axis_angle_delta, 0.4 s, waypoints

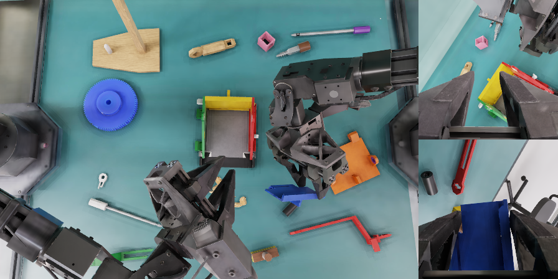R -95 -160 134, -65 -28 -70, -52 -50 69, 43. L -82 -4 276, 75 -52 -40, -65 -52 -55, 21. Camera -156 -7 792, 22 4 -97, 0 -100 -5

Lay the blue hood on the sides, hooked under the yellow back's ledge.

right position: 1.0 5.7 5.9; rotation: 0.16 0.80 -0.59 30.9; gripper: 0.0
left position: 0.1 -0.2 0.1; rotation: -0.39 -0.90 0.19 0.2; gripper: 2.1
